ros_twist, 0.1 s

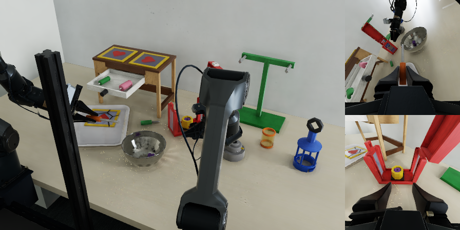R 441 -115 48, 61 63 -49, 72 -69 1, 52. L 242 172 120, 50 -71 -49, -79 -13 -60, 16. Camera -442 -448 706, 75 37 -54, 44 -90 0

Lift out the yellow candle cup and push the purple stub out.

right_twist: {linear: {x: 0.004, y: 0.021, z: -0.013}, angular: {x: 0.01, y: 0.01, z: 0.05}}
right_gripper: {position: 0.052}
left_twist: {linear: {x: 0.000, y: 0.000, z: 0.000}, angular: {x: 0.00, y: 0.00, z: 0.00}}
left_gripper: {position: 0.000}
